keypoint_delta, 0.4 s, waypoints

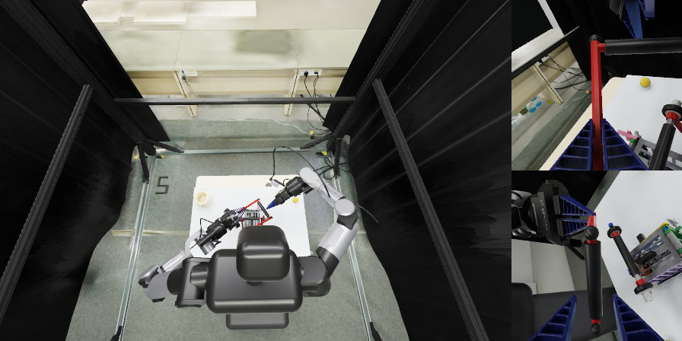R 77 1119 293, -77 53 -36, 27 78 56, 39. L -59 1160 290, 74 18 65, 57 33 -75, 11. Camera 1440, 1 91 42, 100 -1 0

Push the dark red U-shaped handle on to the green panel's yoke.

R467523484497494498499502502 L500500500494496508507504492
